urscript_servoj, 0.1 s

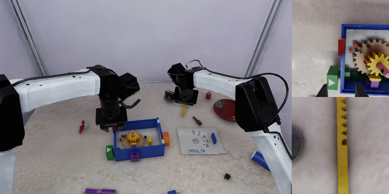R joints 29 141 123 -51 22 44, 515 -177 61, 47 -16 -87, -32 -95 1, 36. L joints -47 114 100 -72 -10 -56, 295 132 127, 16 7 -99, 17 -98 -4, 33. Camera -169 10 665, 77 0 -64, 0 -100 0
servoj([0.4987, 2.4570, 2.1424, -0.8901, 0.3888, 0.7727]) # right
rq_move(159) # right
servoj([-0.8207, 1.9933, 1.7377, -1.2519, -0.1684, -0.9762]) # left
rq_move(167) # left

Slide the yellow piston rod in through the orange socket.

rq_move(162) # right
servoj([-0.8059, 1.9838, 1.6904, -1.1884, -0.1232, -0.9266]) # left
rq_move(169) # left
